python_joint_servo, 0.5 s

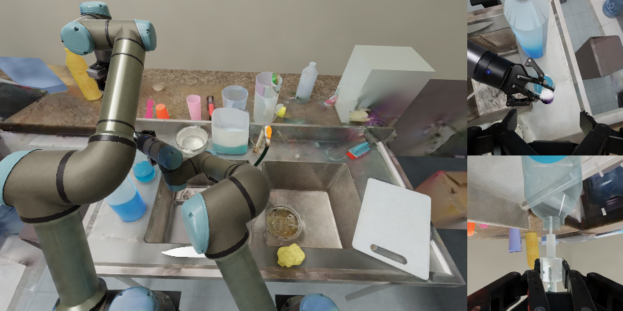R joints 126 -44 80 -200 -76 4, 612 435 246, 61 74 -28, -75 65 13, 31. L joints 93 -61 40 -62 -88 19, 634 427 394, -14 4 -99, 26 97 1, 87. Camera -57 2 951, 63 0 -77, 3 -100 3
right.servo_j([2.192, -0.762, 1.402, -3.495, -1.328, 0.064])
right.gripper.move(0.031)
left.servo_j([1.622, -1.057, 0.698, -1.090, -1.532, 0.326])
left.gripper.move(0.087)

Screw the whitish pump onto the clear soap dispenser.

right.servo_j([2.196, -0.731, 1.416, -3.539, -1.333, 0.065])
right.gripper.move(0.000)
left.gripper.move(0.088)
